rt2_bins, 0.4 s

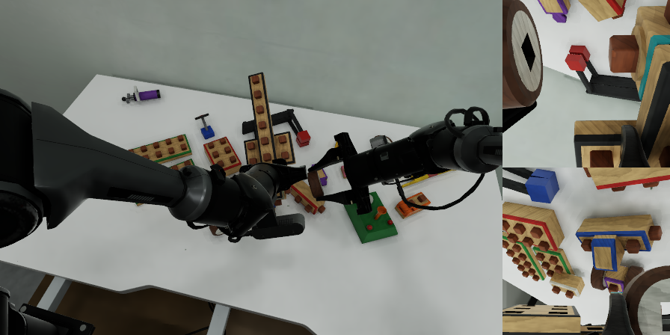R 357 -86 140, 2 68 -73, -81 -42 -41, 51. L 354 11 154, 74 -6 -67, -20 93 -31, 31. Camera 21 -22 643, 56 12 -82, 21 -98 0

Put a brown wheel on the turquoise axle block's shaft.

0 122 138 124 131 132 122 231 128 128 128 128 128 128 255
